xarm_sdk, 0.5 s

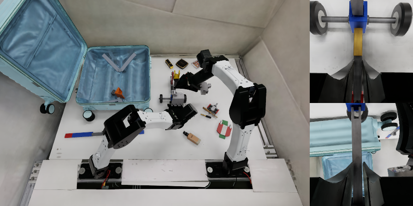R 398 -78 156, 0 64 -77, -100 3 2, 16. L 320 -64 28, 84 0 -54, -1 -100 -1, 14. Camera -115 39 850, 51 0 -86, -1 -100 -1
right.set_servo_cartesian([398.0, -78.2, 155.8, 178.2, 39.6, -92.7])
right.set_gripper_position(142)
left.set_servo_cartesian([319.8, -63.7, 27.6, -178.8, -57.0, -1.7])
left.set_gripper_position(125)

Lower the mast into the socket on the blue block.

right.set_servo_cartesian([396.0, -80.4, 151.1, 180.2, 40.2, -91.4])
right.set_gripper_position(0)
left.set_servo_cartesian([319.8, -63.8, 27.6, -178.9, -57.0, -1.7])
left.set_gripper_position(0)
